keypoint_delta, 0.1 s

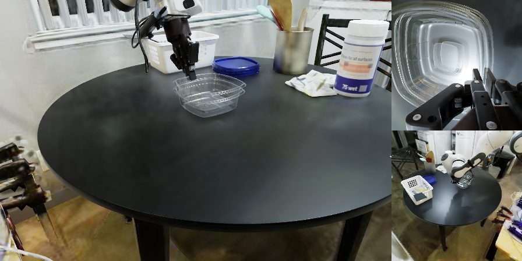R -20 239 780, 26 89 -38, -54 46 70, 12. Camera 314, -1 48 88, 100 3 0

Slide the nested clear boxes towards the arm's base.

R509504485497506511509494495
